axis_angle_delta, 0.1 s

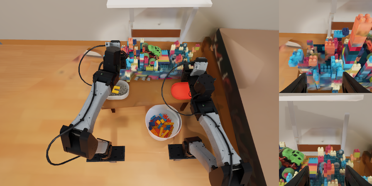R 349 -212 365, 100 0 -1, 0 -100 0, 42. L 425 148 343, 91 1 -42, 1 -100 0, 42. Camera -131 46 927, 50 -2 -87, -3 -100 0

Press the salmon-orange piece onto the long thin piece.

right position: 0.0 0.0 0.0; rotation: -0.91 0.27 -0.30 0.1; gripper: 4.3
left position: -0.5 0.2 0.5; rotation: 0.33 -0.73 -0.60 1.4; gripper: 4.3
